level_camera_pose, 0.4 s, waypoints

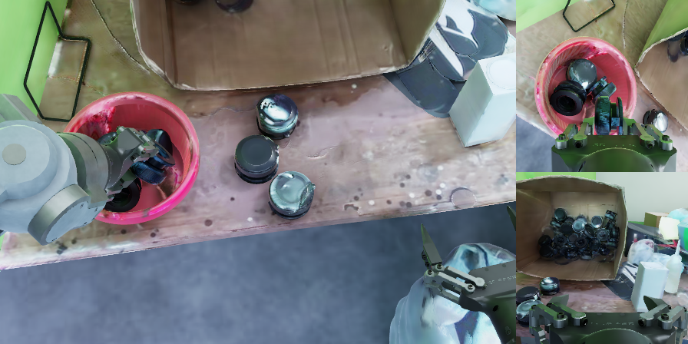R 241 816 329, -21 28 94, 98 0 22, 103. L -142 841 410, 22 86 46, 65 -48 59, 39. Camera 967, 0 90 43, 100 0 0
R560704332479528594598500522103 L464710353522586546565452559039

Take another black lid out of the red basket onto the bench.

L466707353523585547565450557025
